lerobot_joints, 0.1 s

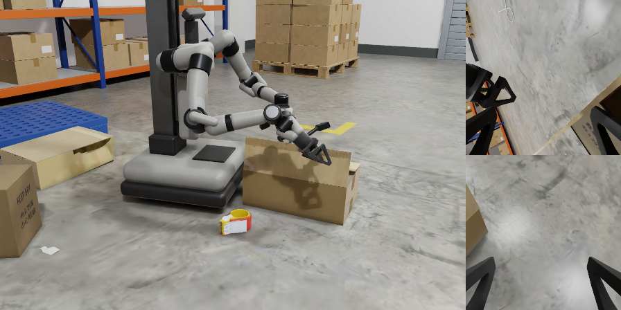R joints -8 33 -1 -109 4 52 -22, 637 -300 324, 74 7 -67, 33 -90 28, 89. L joints -25 31 -49 -105 -59 -24 -29, 476 -114 333, 26 -80 -55, -12 54 -84, 89. Torso joints 66. Base. Camera 713 -1783 877, -25 90 -34, 96 27 0
{"right_j1.pos": -8.0, "right_j2.pos": 33.0, "right_j3.pos": -1.5, "right_j4.pos": -108.5, "right_j5.pos": 3.5, "right_j6.pos": 51.7, "right_j7.pos": -21.8, "right_grip.pos": 99, "left_j1.pos": -24.6, "left_j2.pos": 30.7, "left_j3.pos": -48.8, "left_j4.pos": -105.0, "left_j5.pos": -59.1, "left_j6.pos": -24.2, "left_j7.pos": -28.7, "left_grip.pos": 99, "t1.pos": 65.9, "forward.pos": 0.0, "left.pos": 0.0, "turn_left.pos": 0.0}

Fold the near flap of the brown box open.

{"right_j1.pos": -8.0, "right_j2.pos": 33.0, "right_j3.pos": -1.4, "right_j4.pos": -108.5, "right_j5.pos": 3.5, "right_j6.pos": 51.7, "right_j7.pos": -21.8, "right_grip.pos": 99, "left_j1.pos": -24.2, "left_j2.pos": 25.0, "left_j3.pos": -49.3, "left_j4.pos": -101.3, "left_j5.pos": -57.7, "left_j6.pos": -24.3, "left_j7.pos": -29.3, "left_grip.pos": 99, "t1.pos": 65.9, "forward.pos": -0.1, "left.pos": 0.0, "turn_left.pos": 0.0}
